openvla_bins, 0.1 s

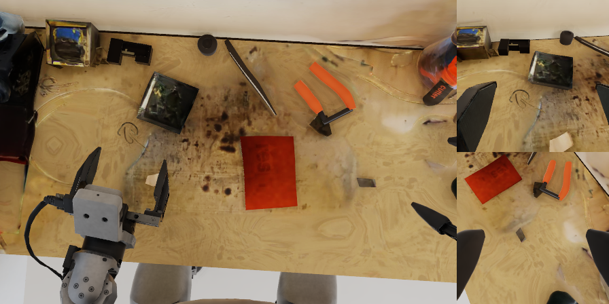R 236 26 549, -61 -32 73, 55 -83 9, 82. L -125 13 617, 19 -89 41, 98 19 -4, 82. Camera 699, -1 -7 -100

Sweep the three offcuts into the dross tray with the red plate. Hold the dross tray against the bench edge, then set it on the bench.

124 127 131 127 129 116 255 129 126 129 127 128 130 255
